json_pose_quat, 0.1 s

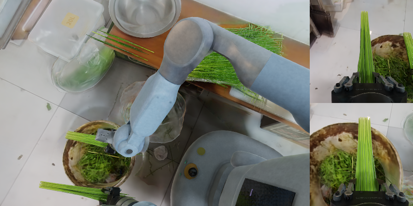R 524 33 48, 39 14 -91, 23 -97 -5, 44. L 431 205 160, 55 16 -82, 27 -96 -1, 31. Camera 311 8 1010, 10 -22 -97, -91 -42 0
{"right": {"position": [0.524, 0.033, 0.048], "rotation": [0.049, -0.971, -0.106, -0.208], "gripper": 0.044}, "left": {"position": [0.431, 0.205, 0.160], "rotation": [0.044, -0.946, -0.127, -0.295], "gripper": 0.031}}

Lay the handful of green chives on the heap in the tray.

{"right": {"position": [0.524, 0.032, 0.050], "rotation": [0.048, -0.971, -0.107, -0.208], "gripper": 0.032}, "left": {"gripper": 0.022}}
